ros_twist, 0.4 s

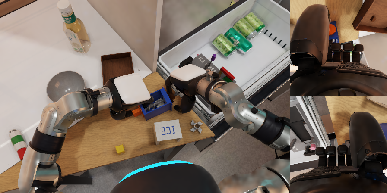R 299 -134 29, -9 59 -80, 99 16 1, 35, tips -65 75 186, -70 128 192, -56 85 122, -74 95 117, -93 101 109. L 286 -12 59, -9 -25 -96, -18 96 -23, 37, tips -25 -67 197, -26 -125 203, -29 -83 134, -49 -88 131, -70 -93 128. Camera 72 19 630, 40 -10 -91, -25 -97 0

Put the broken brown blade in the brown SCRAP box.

right_twist: {linear: {x: 0.003, y: -0.001, z: 0.004}, angular: {x: 0.00, y: 0.01, z: 0.00}}
right_gripper: {position: 0.043}
right_thumb: {thumb_x: 0.000, thumb_y: 0.000, thumb_z: 0.000}
right_index: {index_x: 0.000, index_y: 0.000, index_z: 0.000}
right_middle: {middle_x: 0.000, middle_y: 0.000, middle_z: 0.000}
right_ring: {ring_x: 0.000, ring_y: 0.000, ring_z: 0.000}
right_little: {little_x: 0.000, little_y: 0.000, little_z: 0.000}
left_twist: {linear: {x: 0.002, y: 0.000, z: 0.000}, angular: {x: 0.06, y: 0.02, z: 0.00}}
left_gripper: {position: 0.021}
left_thumb: {thumb_x: 0.000, thumb_y: 0.000, thumb_z: 0.000}
left_index: {index_x: 0.000, index_y: 0.000, index_z: 0.000}
left_middle: {middle_x: 0.000, middle_y: 0.000, middle_z: 0.000}
left_ring: {ring_x: 0.000, ring_y: 0.000, ring_z: 0.000}
left_little: {little_x: 0.000, little_y: 0.000, little_z: 0.000}
